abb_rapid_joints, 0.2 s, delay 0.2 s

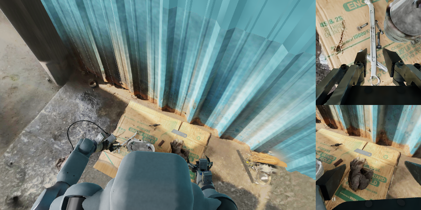R joints -113 73 29 123 13 -15 3, 312 -221 252, 82 10 -57, 12 -99 0, 101. L joints 66 -50 -12 -75 -9 19 42, 400 264 70, 34 -47 -82, -71 -70 10, 28. Camera -16 -6 1479, 46 2 -89, 7 -100 1
T_ROB_R: MoveAbsJ [-113.2,73.0,28.8,122.9,12.6,-14.5,3.0], vmax, fine, tool0;
T_ROB_R: g_MoveTo 101.4;
T_ROB_L: MoveAbsJ [66.0,-50.4,-11.9,-75.2,-8.7,19.4,41.7], vmax, fine, tool0;
T_ROB_L: g_MoveTo 28.1;

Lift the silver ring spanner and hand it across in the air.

T_ROB_R: MoveAbsJ [-113.2,71.3,27.9,122.9,14.0,-14.1,4.8], vmax, fine, tool0;
T_ROB_L: MoveAbsJ [62.7,-54.1,-9.4,-69.1,-6.7,17.3,40.5], vmax, fine, tool0;
T_ROB_L: g_MoveTo 24.0;
